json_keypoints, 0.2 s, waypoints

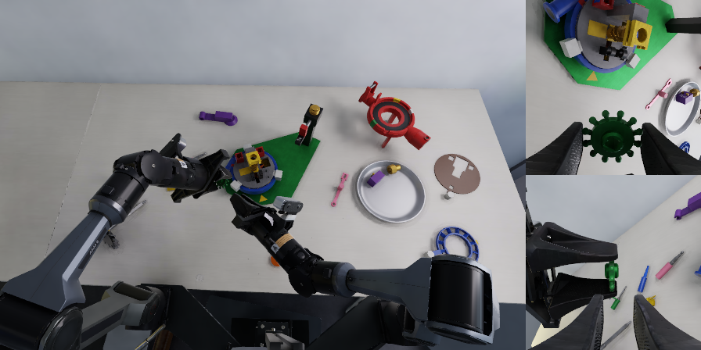R 222 89 218, 72 67 -17, 27 -50 -83, 21. L 269 140 218, 30 -48 -82, 43 -70 57, 41. Camera -17 24 871, 42 2 -91, 5 -100 0
{"right": {"points": [135.3, 7.8, 237.8, 216.2, 98.8, 234.7, 227.4, 78.3, 200.5]}, "left": {"points": [233.7, 198.1, 316.6, 282.2, 118.6, 235.0, 256.2, 161.5, 200.5]}}

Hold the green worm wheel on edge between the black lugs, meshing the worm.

{"right": {"points": [135.1, 9.4, 238.8, 215.6, 100.7, 237.6, 227.5, 80.6, 203.9]}, "left": {"points": [233.7, 198.1, 316.7, 279.8, 122.6, 231.9, 258.6, 157.5, 203.8]}}
